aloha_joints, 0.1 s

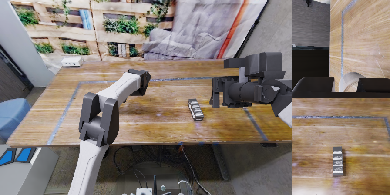R joints 0 73 71 -41 0 -1, 338 -253 231, 74 0 -68, 1 -100 1, 73. L joints -23 141 126 -70 -67 -4, 472 222 136, 38 83 -40, -2 -43 -90, 5. Camera 1 34 624, 69 -1 -72, -3 -100 -2
[-0.394, 2.460, 2.203, -1.222, -1.161, -0.065, 0.07, 0.003, 1.268, 1.240, -0.715, 0.005, -0.014, 0.99]

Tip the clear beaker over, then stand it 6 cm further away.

[-0.393, 2.449, 2.206, -1.227, -1.165, -0.067, 0.00, 0.003, 1.268, 1.240, -0.715, 0.005, -0.014, 0.99]
